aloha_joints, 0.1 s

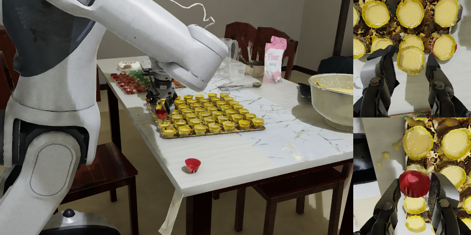R joints -25 -68 -1 -105 -35 0 67, 271 65 55, 2 34 -94, 100 -7 0, 38. L joints -9 -27 33 -98 50 -47 -15, 350 272 79, -4 -33 -94, -99 12 0, 37. Camera -46 -941 450, 32 87 -37, 94 -35 0
[-0.156, -0.475, 0.579, -1.717, 0.872, -0.812, -0.265, 0.31, -0.443, -1.189, -0.020, -1.832, -0.604, 0.004, 1.175, 0.32]

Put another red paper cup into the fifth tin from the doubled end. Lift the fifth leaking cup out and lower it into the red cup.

[-0.157, -0.475, 0.579, -1.717, 0.872, -0.812, -0.265, 0.28, -0.450, -1.191, -0.027, -1.819, -0.613, 0.000, 1.162, 0.29]
